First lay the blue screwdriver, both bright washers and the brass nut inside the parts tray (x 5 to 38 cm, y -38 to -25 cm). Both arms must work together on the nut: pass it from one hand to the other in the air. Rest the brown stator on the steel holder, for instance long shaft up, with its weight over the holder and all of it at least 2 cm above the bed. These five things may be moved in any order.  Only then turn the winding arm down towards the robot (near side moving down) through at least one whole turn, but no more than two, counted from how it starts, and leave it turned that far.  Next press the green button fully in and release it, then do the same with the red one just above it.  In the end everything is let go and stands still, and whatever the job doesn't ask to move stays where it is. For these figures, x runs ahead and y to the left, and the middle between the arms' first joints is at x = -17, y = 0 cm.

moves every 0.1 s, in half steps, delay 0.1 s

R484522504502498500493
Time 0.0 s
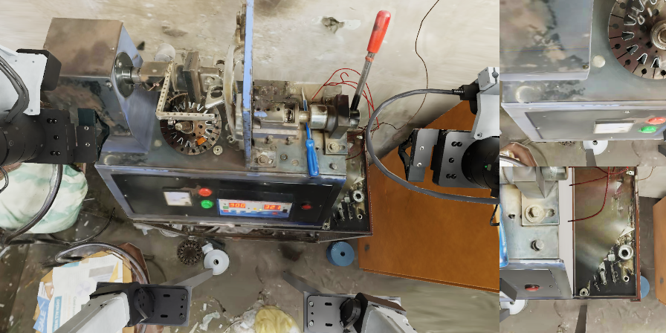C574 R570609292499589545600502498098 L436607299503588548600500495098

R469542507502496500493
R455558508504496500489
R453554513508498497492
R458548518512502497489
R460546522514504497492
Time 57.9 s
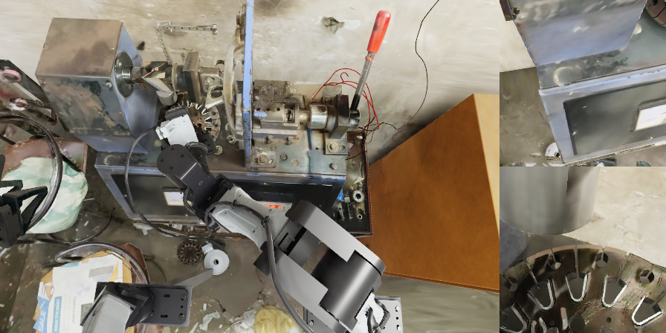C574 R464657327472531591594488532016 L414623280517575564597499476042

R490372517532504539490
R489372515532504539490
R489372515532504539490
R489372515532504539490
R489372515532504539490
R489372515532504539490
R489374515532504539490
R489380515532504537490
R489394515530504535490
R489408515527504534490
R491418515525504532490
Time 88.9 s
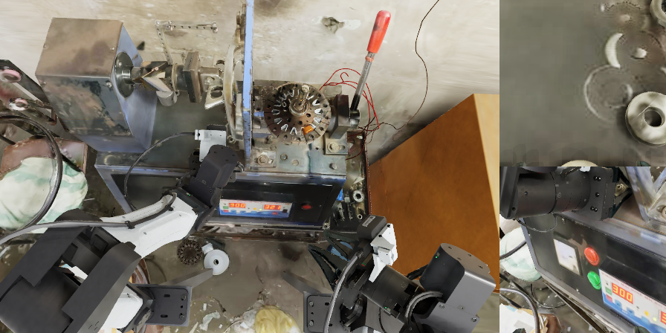C574 R530635259430543557571538560040 L482679317503565576600500496042

R500502496 L498506496
L498506496
L498506496
L498506496
L498506496
L498506496
L497506494
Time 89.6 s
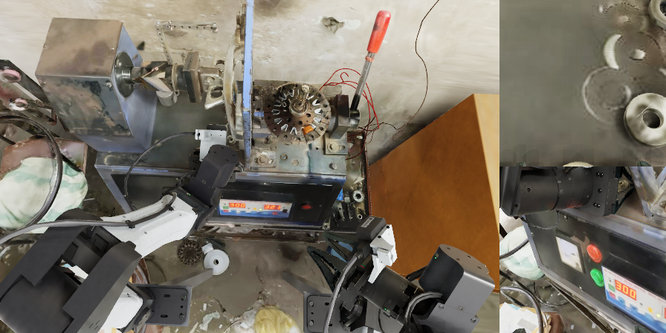C574 R530635259429543556571538559040 L483679317503565576600500496042

L498504496
L498504496
L498502496
L498502496
L500502496
L498502496
L498504496498500502495
L498504496498500502495
L498502496498500502492
L498502496498500502492
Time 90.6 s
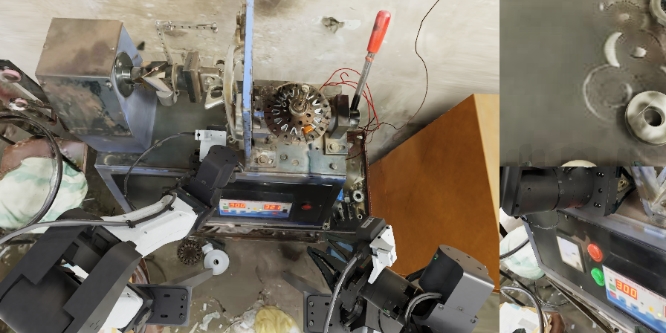C574 R530635259429543556571538559040 L482680317503565576600500496035

L498502496498500502492
L498502496498500500492
L498504496498500500492
L498502496498500500492
L498502496498500502492
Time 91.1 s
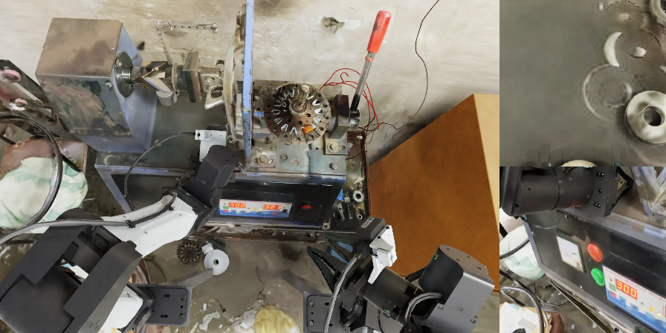C574 R530635259429543556571538559040 L482680317503565576600500496021

L498502496498500502492
L498502496498500502492
L500502496498500500495
L500502496498500500495
L500502496498500500506
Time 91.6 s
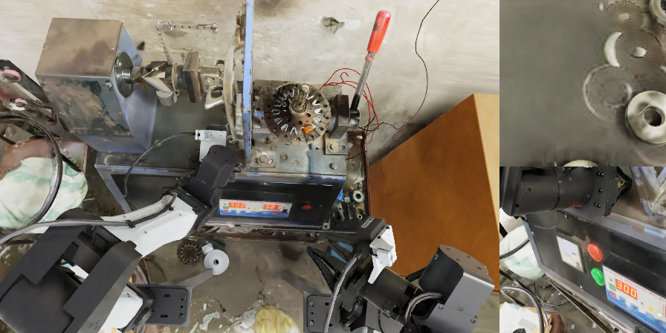C574 R530635259429543556571538559040 L482680317503565576600500496019

L498502496
L500502496
L498502496
L498502496
L498502496
L498502496
L498502496
L500502496
L500502496
L498502496
L498502496
L498502496
L500502496
L500502496
L500502496
L498502496
L498502496
L498502496
L500502496
L498502496
L498502496
L500502496
L500502496
L498502496
L500486496
L499468494
L500454484498500498500
L502442478499500494500
L505442469499500486500
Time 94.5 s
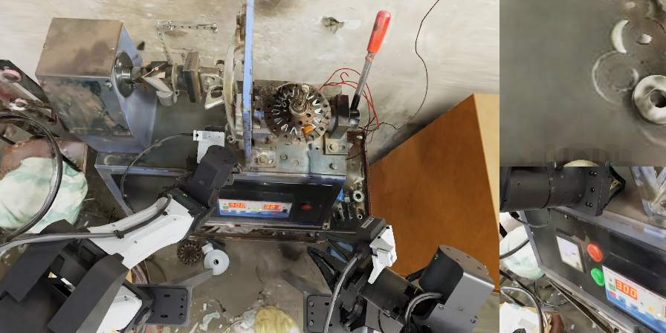C574 R530635259429543556571538559040 L481677315502568574600501495019

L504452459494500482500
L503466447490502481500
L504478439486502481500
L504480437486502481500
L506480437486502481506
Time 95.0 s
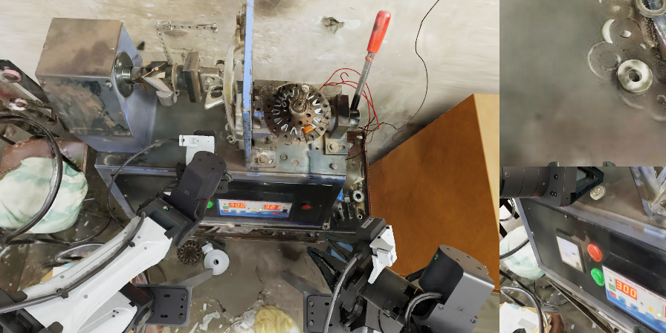C574 R530635259429543556571538559040 L480667306510570571599490495015

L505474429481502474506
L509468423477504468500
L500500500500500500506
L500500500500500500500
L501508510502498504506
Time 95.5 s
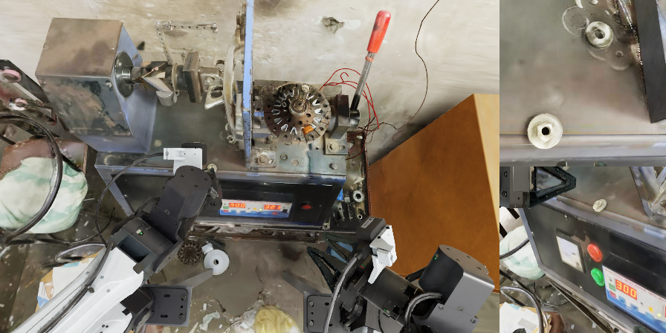C574 R530635259429543556571538559040 L481663297519572566598479494010

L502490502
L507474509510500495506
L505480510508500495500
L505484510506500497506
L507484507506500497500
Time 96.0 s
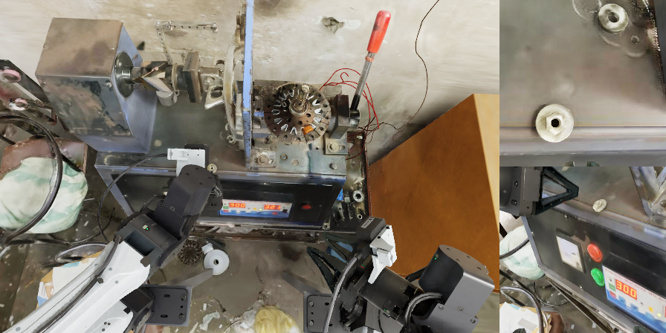C574 R530635259429543556571538559040 L480665297518574565598481495005

L507484507506500497506
L507484509508500497500
L507484509508500497506
L507484509508500497500
L507484509508500497506
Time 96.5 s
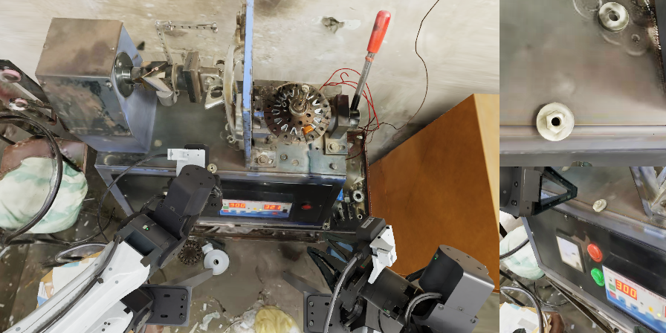C574 R530635259429543556571538559040 L480665297518574565598482495000

L505484510508500497500
L504482504508500497540
L504480498508498497540
L503482494506498497525
L501488494
L498496498
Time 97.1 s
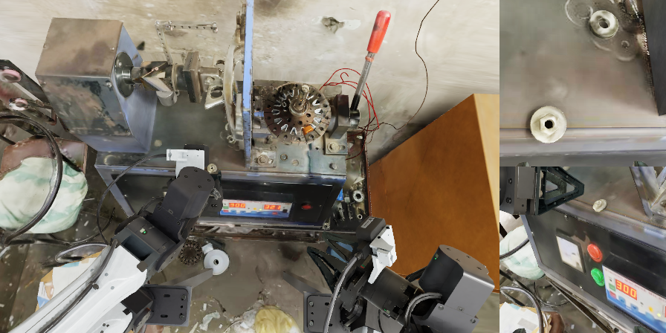C574 R530635259429543556571538559040 L481663296519572566598480493041

hold
L498496502
L498496502
L498496502
L498496502
L498496502
L498496502
L498496502
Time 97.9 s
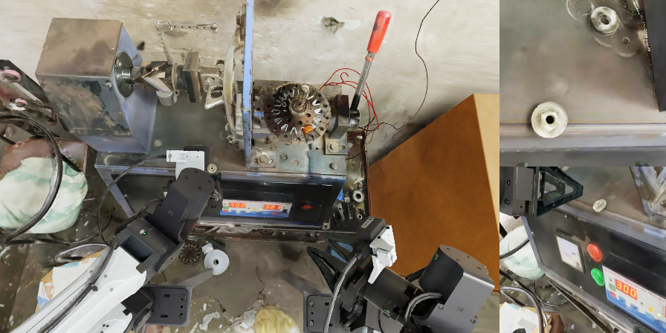C574 R530635259429543556571538559040 L480663296518573566598481494041

L500496504
L500496502
L500496502
L500496502
L500496502
L502496502
L500496502
L500496502
L500496502
L500496502
L500496502
L500496502
L500496502
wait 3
L501512506505500506500
L497540514514498523500
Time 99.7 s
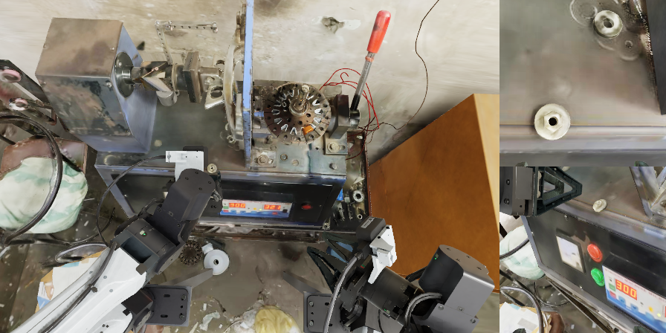C574 R530635259429543556571538559040 L480663296517572567598481495041

L492566517524496536500
L487564515524494538500
L488526521522494524500
L497484530523494510500
L505474528518496500500
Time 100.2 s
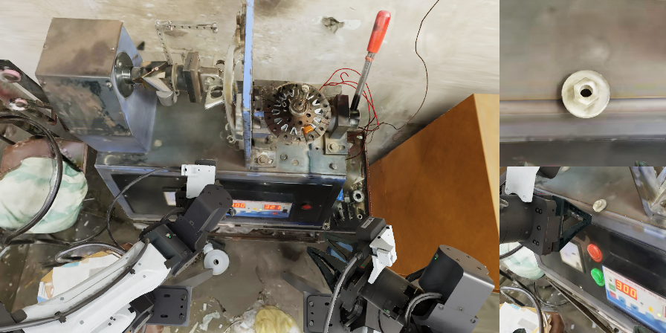C574 R530635259429543556571538559040 L478675295503570571600500495041

L504484518510500501500
L503490512506502501500
L503494510
L503494508
L503496508
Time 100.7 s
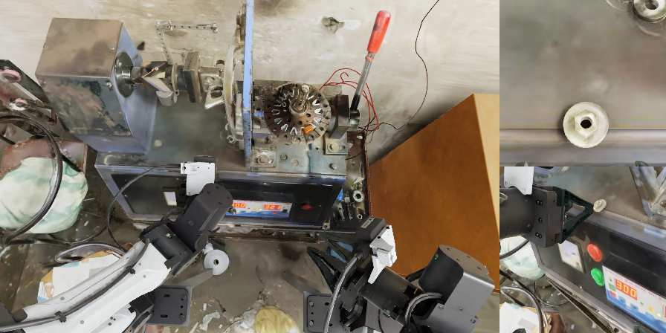C574 R530635259429543556571538559040 L478673297503567574600499496041

L503496506
L501496506
L501496506
L503496506
L503496506
L503496506
L503498506
L503496506
L503498506
L501498506
L500498504
L500498504
L500500504
L500498504
L500498504
L500498504
L500500504
L500500504
L501500514
L502502522
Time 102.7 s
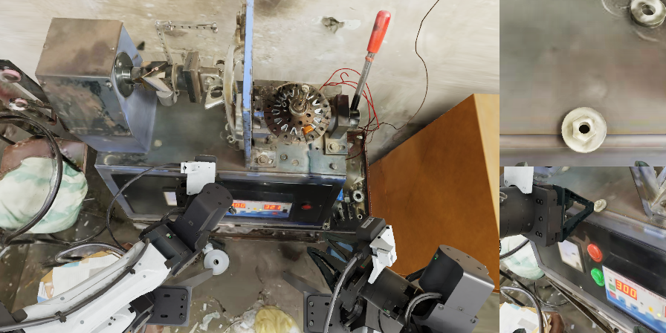C574 R530635259429543556571538559040 L478672298503566575600500496041

L505504530
L507502535
L514498537
L518500536504504496500
L519506528502504496500
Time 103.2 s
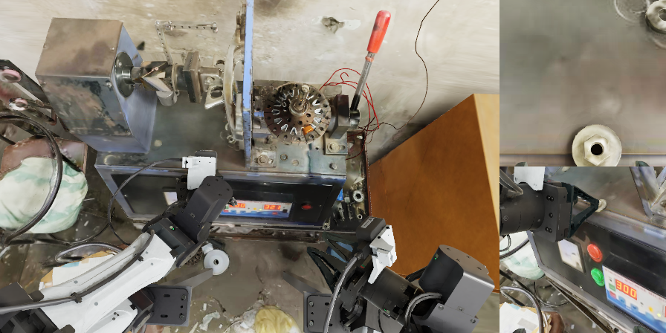C574 R530635259429543556571538559040 L477675301500566575600503497041

L516512523502504496500
L516510521501504494500
L514510519503504494500
L513510515501502494500
L511512511
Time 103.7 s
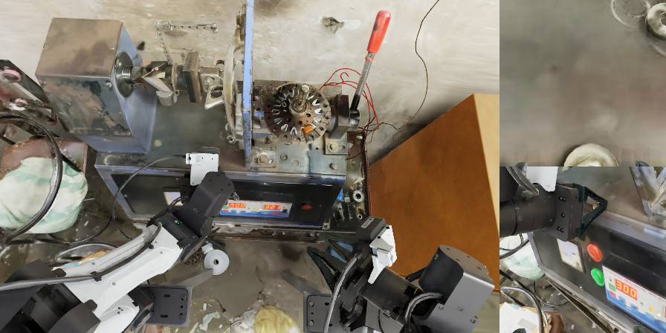C574 R530635259429543556571538559040 L478677304501566575600503497041

L509516509
L509516507
L507514505
L504510504
L504508502
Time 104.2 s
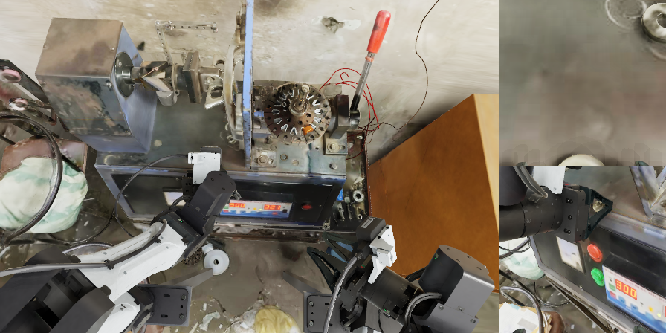C574 R530635259429543556571538559040 L479679305501565576600502497041

L502508500
L502510500
L502510500
L502510500
L502510500
L502510500
L502510500
L502510498
